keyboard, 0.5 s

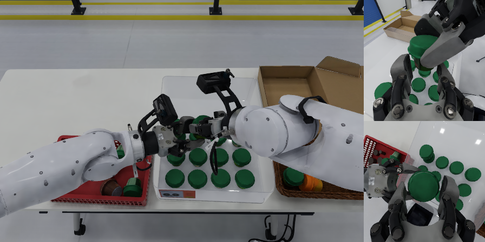R 47 530 359, -46 72 52, 87 26 42, 68. L 32 557 353, 93 18 34, 35 -3 -94, 49. Camera 773, -1 82 57, 100 2 0

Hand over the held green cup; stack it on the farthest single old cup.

R> x9 L> x10
